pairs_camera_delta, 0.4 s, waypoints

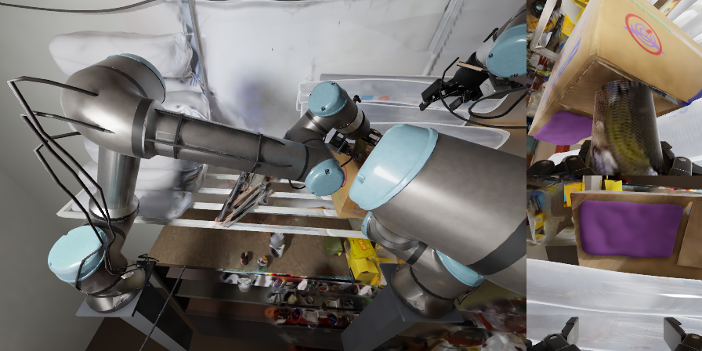R 539 -210 635, 2 36 93, -100 0 3, 87. L 345 -118 664, 68 16 72, -55 -54 64, 69. Camera 1236, -1 -76 -65

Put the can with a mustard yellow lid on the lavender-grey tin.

L: position x=-100 y=+41 z=-57 rotation rx=+1.3 ry=+1.0 rz=-1.3 grip=-41
